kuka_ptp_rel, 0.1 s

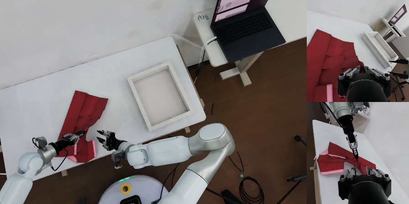R joints 12 33 -89 123 41 -17 28, 432 -31 177, 64 57 -51, 76 -39 52, 35. L joints 33 -39 23 -95 -80 34 12, 485 41 125, 32 -76 -56, -53 -63 56, 13. Camera 167 -247 1382, 26 -8 -96, -34 -94 -1

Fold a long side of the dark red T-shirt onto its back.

R: GRIP(36.2)
L: PTP_REL {A1 -1.35, A2 -2.02, A3 0.58, A4 8.65, A5 -0.59, A6 1.55, A7 9.23}
L: GRIP(9.1)
